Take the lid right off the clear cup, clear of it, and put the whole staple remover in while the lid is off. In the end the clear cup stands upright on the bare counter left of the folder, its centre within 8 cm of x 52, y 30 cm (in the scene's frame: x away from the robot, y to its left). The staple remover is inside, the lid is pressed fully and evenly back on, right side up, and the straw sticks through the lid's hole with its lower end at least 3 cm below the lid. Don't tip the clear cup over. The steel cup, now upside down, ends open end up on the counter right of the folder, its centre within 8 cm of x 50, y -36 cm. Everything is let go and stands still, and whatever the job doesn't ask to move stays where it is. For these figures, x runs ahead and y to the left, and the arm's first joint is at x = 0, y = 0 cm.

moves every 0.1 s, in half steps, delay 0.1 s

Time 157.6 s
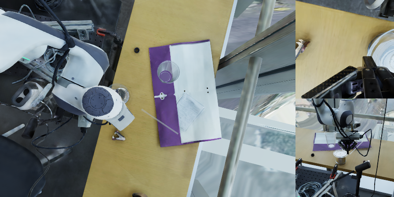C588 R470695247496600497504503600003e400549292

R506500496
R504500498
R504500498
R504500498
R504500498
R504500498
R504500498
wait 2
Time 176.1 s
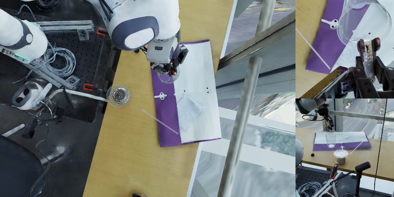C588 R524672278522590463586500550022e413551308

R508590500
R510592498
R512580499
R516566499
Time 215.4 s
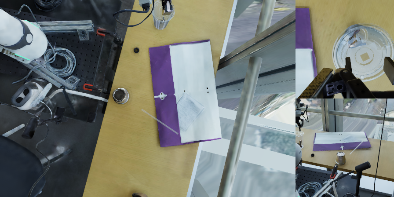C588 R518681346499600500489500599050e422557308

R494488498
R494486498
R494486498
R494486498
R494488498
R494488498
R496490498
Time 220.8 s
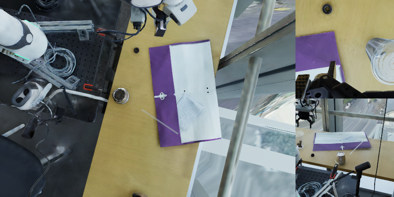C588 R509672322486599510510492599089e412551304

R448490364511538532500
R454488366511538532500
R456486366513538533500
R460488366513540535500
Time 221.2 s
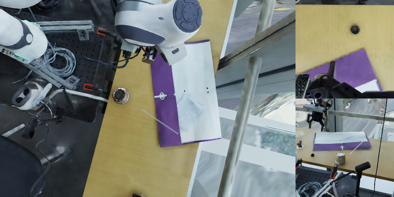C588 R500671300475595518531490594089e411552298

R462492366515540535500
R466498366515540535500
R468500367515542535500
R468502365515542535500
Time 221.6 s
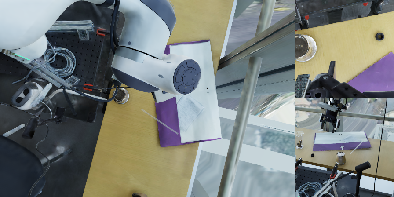C588 R492669279467589530550490586089e411555290

R470502365514544537500
R470504363514544539500
R469526371516544541500
R471550377520542543500
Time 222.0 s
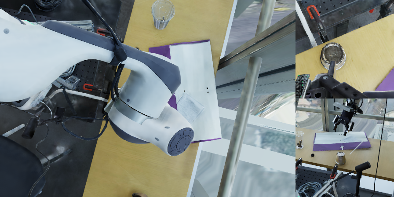C588 R483668256461580545569493572089e416565278

R478594413524532543500
R486630445526522543500
R497642480524512539500
R504638500523506535500
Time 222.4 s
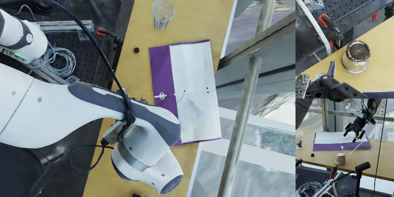C588 R478684249455566560577495563089e422581267

R506606504515504529500
R506576500509502524500
R506540494503502518500
R504518490499502516500
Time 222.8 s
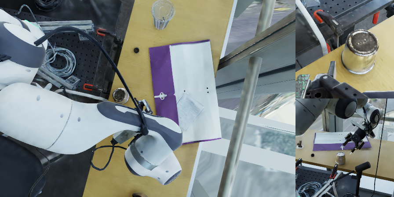C588 R479695250452559565578494563089e427594262

R502506490495502514500
R500502492495502514500
R498504496495502514500
R496508498495502514500
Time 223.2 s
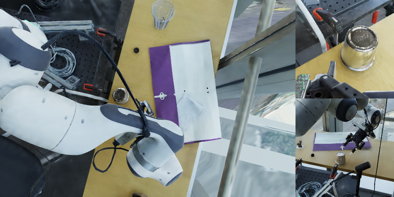C588 R480695249452559565578494562089e428596262

R496510500495502514500
R494510500495500514500
R494510500495500514500
R494510500495502514500
R494510498495502514500
R494510498495502514500
R494510498495502514500
R494510498495502514500
R494510498495502514500
R494510498498500512500
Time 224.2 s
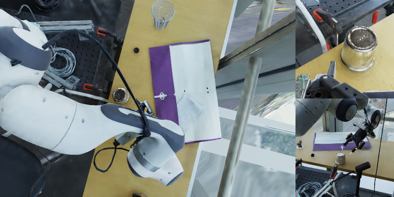C588 R480695249451558565578496562089e428597262

R498510500498500510500
R500506498
R498504496
R498500496
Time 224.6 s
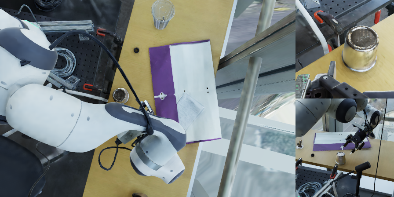C588 R480696250449557565578499562089e429599263

R496500496
R496498496
R496500498
R496500498
hold
R490510508
R483522517
R475536531
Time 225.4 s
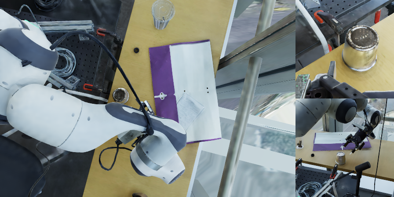C588 R479696250449556565579500562089e430599263

R468548541
R464550547
R460544550
R460532546
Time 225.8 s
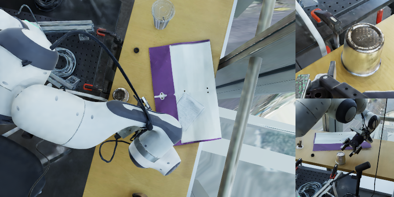C588 R476705255448555565578500562089e429599263

R462522542
R466512537496500496500
R471508531496500494500
R477502523496500494500
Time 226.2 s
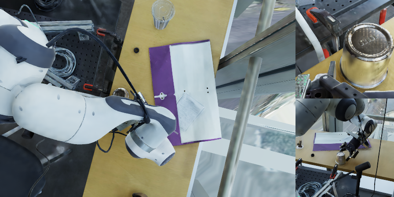C588 R472709260447555565578501562089e429596263

R483496515496500494500
R488492509
R490492508
R492494506
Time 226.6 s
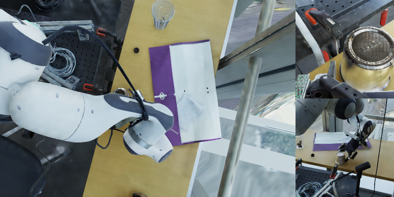C588 R471709261447555565578501562089e429594264

R492494506
R492496506
R492496506
R492496504
R492494504
R494494504
R494494506
R494494506
R494494506
R494496506
R492496506
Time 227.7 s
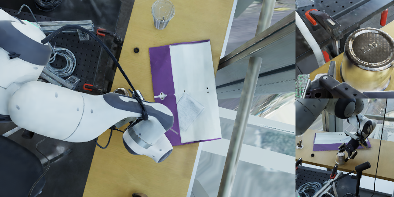C588 R471709261448556564578501562089e428594264

R492494506
R490496506
R490498506
R490498506
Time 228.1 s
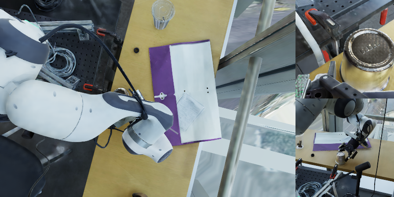C588 R471709261448557564578501562089e428593264

R492500506
R492498506
R492498506
R492498506
R492498506
R492498506502500496461
R492498506502500498461
R494498504502500498464
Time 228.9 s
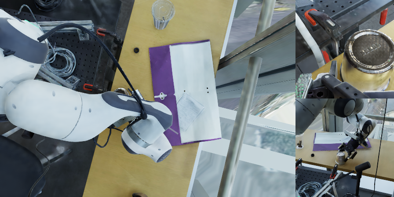C588 R470708262449557564579501562072e428592264

R496500502502500498475
R498500502500498498483
R498500502500498498483
R498500502500498498483
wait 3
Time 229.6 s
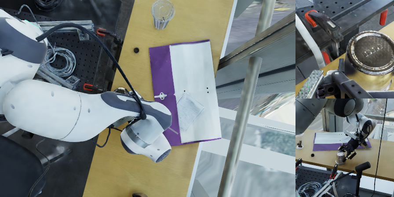C588 R470708262449557564579501562067e427591264

hold
R500484500490500492490
R500466500481500483490
R506454502463504476490
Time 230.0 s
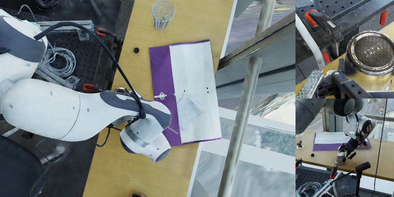C588 R471708262451560563579500562067e426587266

R506444508453508472490
R503446518445512474490
R501454528441516478490
R502470536439520481490
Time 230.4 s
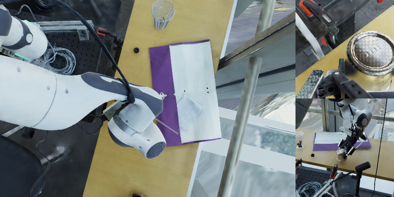C588 R474703261464581547581502558067e420571274

R504482536439522483490
R505490532439522483490
R507494524439524483490
R509496520439524483490
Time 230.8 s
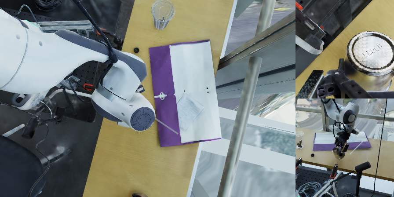C588 R477702266477594524588509547067e414558287

R513494517439524483490
R517494517439524481490
R521494519441524480490
R523494519441526480490
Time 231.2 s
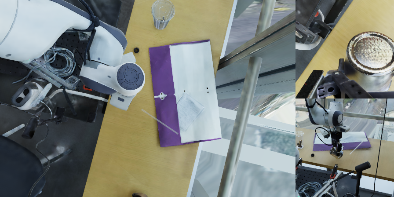C588 R479703268488599495593513534067e412553297

R527494519441526480490
R529494517441526478490
R535494515441526478490
R538494512441526476490
